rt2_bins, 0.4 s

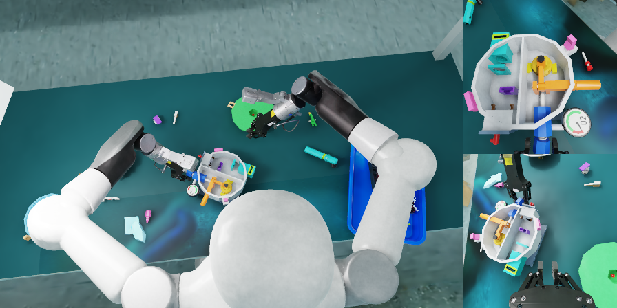R 494 -44 182, -10 65 -75, 97 -9 -22, 16. L 408 183 72, -16 -48 -86, -88 47 -9, 36. Camera 8 51 1260, 36 -2 -93, -9 -100 -1

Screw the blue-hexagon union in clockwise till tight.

0 128 128 128 128 128 128 198 129 128 129 112 83 125 118
